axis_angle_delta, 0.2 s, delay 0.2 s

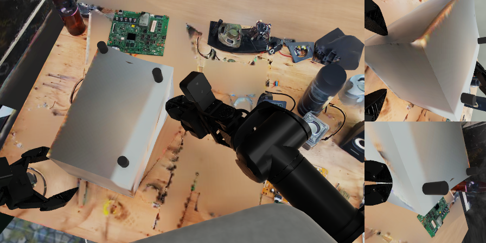R 517 29 138, 54 52 -65, 70 -72 0, 0. L 361 273 101, 39 -73 -56, -89 -46 -2, 92. Camera 147 9 975, 36 -1 -93, -3 -100 0

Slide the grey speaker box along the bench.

right position: 1.1 1.1 0.5; rotation: 0.11 -0.06 0.99 6.7
left position: -3.9 -3.3 -0.3; rotation: -0.35 0.17 0.92 2.6
